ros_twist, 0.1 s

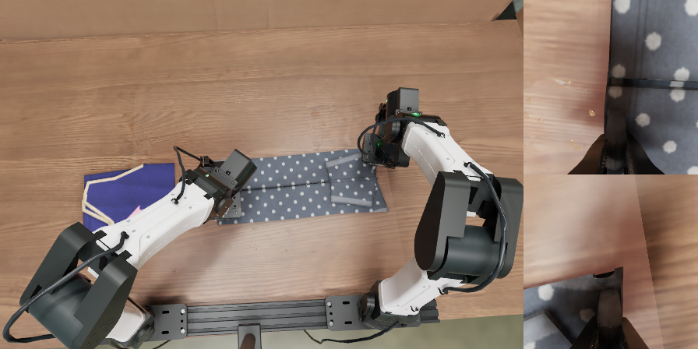R 353 -311 22, 15 -5 -99, -20 -98 2, 12. L 247 77 24, 15 4 -99, 4 -100 -4, 12. Camera 68 -11 828, 30 -2 -95, -5 -100 0

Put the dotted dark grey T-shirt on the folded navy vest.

right_twist: {linear: {x: -0.003, y: 0.063, z: 0.190}, angular: {x: -0.56, y: -0.12, z: 0.04}}
right_gripper: {position: 0.000}
left_twist: {linear: {x: 0.017, y: 0.013, z: 0.198}, angular: {x: 0.20, y: -0.04, z: 0.00}}
left_gripper: {position: 0.000}
